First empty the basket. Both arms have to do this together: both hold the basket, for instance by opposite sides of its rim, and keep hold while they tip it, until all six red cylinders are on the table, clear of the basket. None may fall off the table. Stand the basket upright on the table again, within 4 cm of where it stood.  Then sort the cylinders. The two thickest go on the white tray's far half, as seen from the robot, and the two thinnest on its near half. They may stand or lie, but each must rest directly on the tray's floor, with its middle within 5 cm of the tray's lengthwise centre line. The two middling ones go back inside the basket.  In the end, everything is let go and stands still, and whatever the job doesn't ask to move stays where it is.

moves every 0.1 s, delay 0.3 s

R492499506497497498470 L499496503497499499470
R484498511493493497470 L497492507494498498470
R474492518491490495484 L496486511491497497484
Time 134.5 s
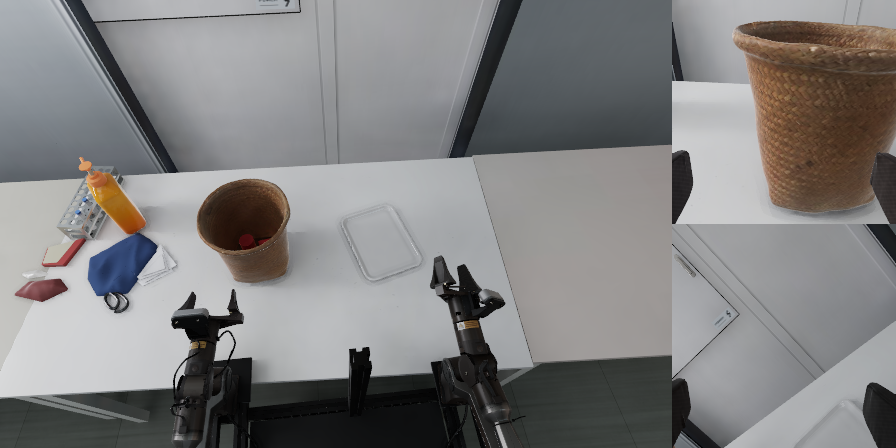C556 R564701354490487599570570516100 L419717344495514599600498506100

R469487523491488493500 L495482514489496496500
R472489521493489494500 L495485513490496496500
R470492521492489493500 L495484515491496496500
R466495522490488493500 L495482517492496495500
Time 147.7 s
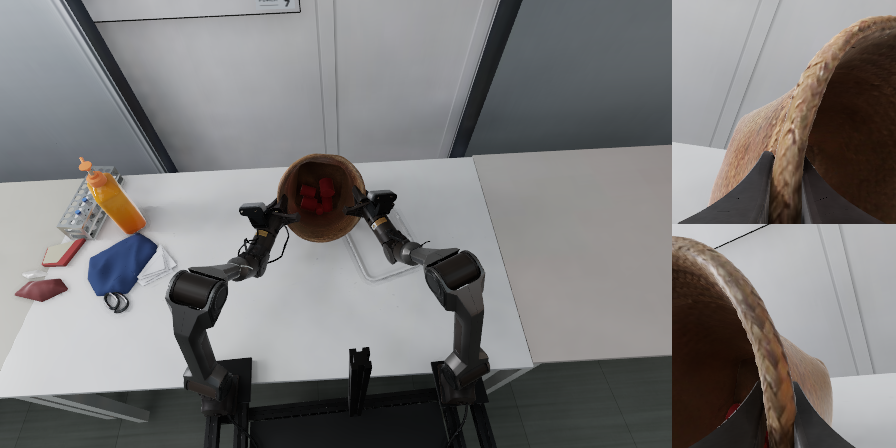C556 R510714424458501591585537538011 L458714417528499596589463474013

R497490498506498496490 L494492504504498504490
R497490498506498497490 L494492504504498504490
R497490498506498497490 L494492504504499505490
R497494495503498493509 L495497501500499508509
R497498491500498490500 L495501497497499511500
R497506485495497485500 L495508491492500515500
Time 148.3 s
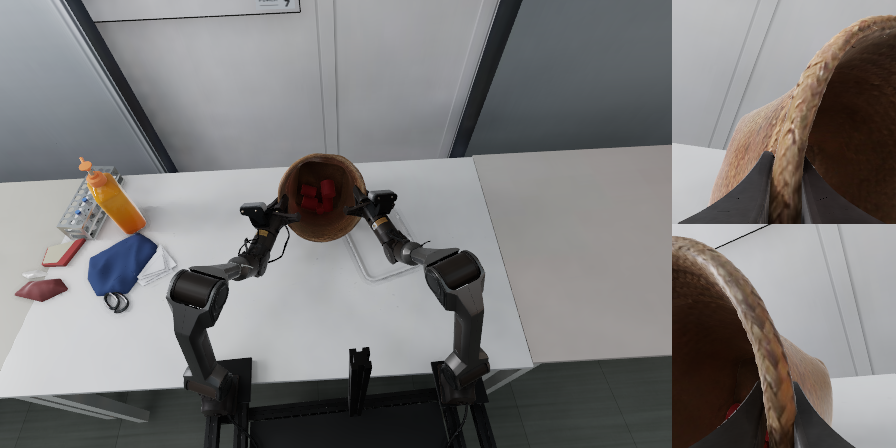C556 R510714424458501591585537538011 L458714418528499596589464473013

R498512482489497485500 L496511486488501515500
R498519480484497485500 L497515482485502515500
R499525479481497486500 L498518481483502514500
R500528479480497487500 L499519480482502513500
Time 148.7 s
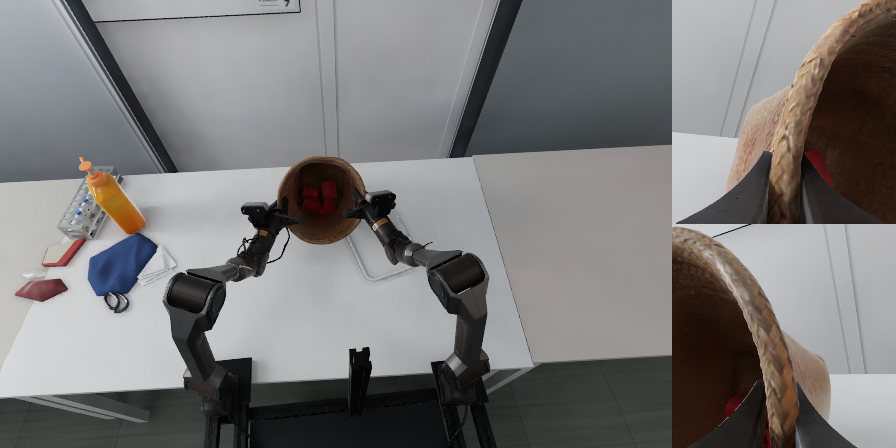C556 R510714421457506590587528540012 L458716416529508595592471475014

R501531478478498488500 L500520479481502512500
R501532478477498489500 L500521478480503511500
R500533478475499489500 L500520479480502510500
R500532479475499490500 L500520480479502510500
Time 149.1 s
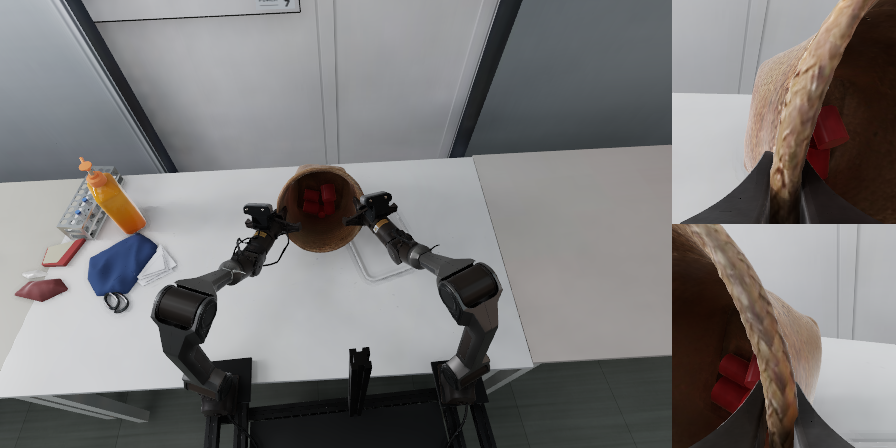C556 R510718415456526586590516541011 L457721410528530591596482477012

R501530480476500491500 L501519480480502510500
R501521486483501495500 L501511486486501506500
R500519486484501496500 L501510488488501505500
R500519487484501496500 L502509489488502505500
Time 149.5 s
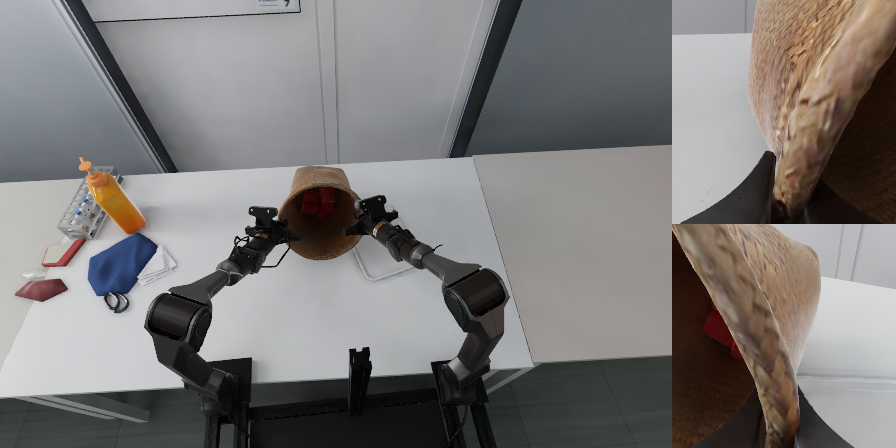C556 R510726409459551576590509542011 L457729403526553581597488477012

R499518487484501496500 L502508489488502505500
R499515489487502499500 L502505492491501503500
R498515490488502499500 L503506492492501502500
R498515491488502499500 L503507493493501502500
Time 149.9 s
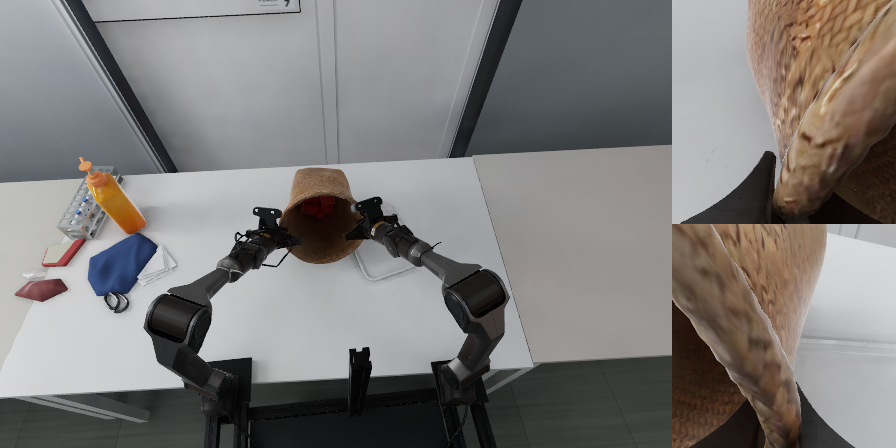C556 R511730405464564568590506543011 L457733400523566572597492476012

R498516490488503499500 L503508493492501502500
R498518489487503499500 L503509492491501503500
R498519489487503499500 L503509491491501503500
R498518489488503498500 L502508492492501502500
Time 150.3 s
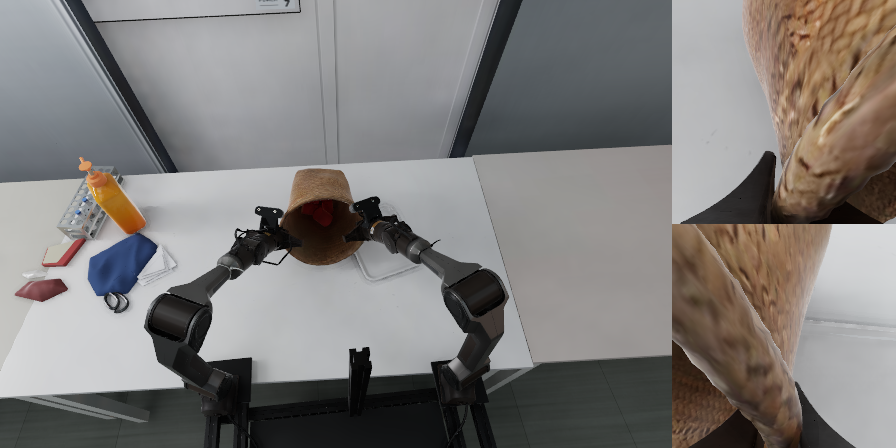C556 R511732403466570563590504544011 L457735398522572566597494475012

R498516491490503500500 L502507494494500501500
R498515492491504501500 L502505495496500501500
R498514493492504501500 L502503496497499500500
R498513494492504501500 L502502497
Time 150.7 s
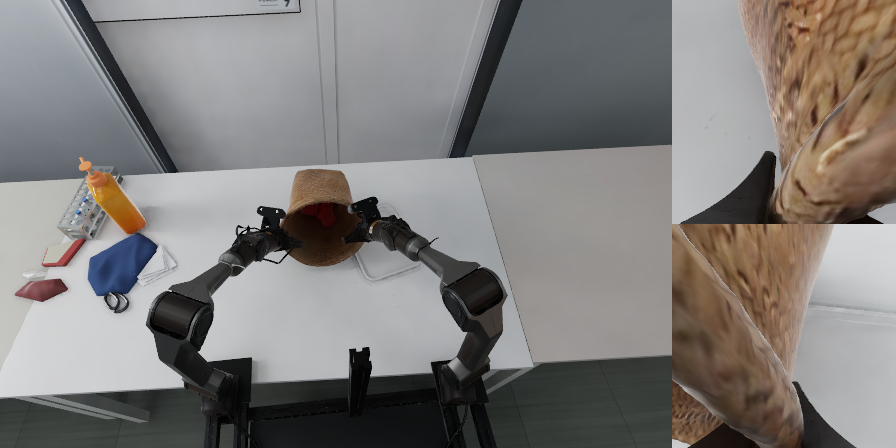C556 R511733402468574559589503545012 L457737396521577561596495474012

R498513494492504502500 L502502497
R498513494493504502500 L502502497
R498512494494504502500 L502502497
R498509496495503502500 L502501498
